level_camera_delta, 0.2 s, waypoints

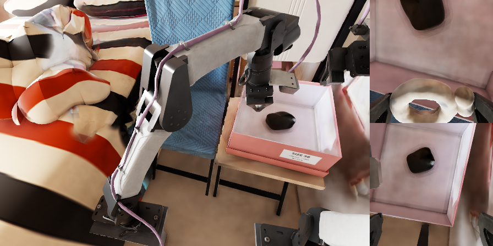R 332 254 308, 8 89 45, 98 0 -18, 90. L 195 382 413, 22 96 16, -17 20 -97, 74. Camera 559, -7 76 65, 100 10 0

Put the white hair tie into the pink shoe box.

R500500500 L526533499502499495496
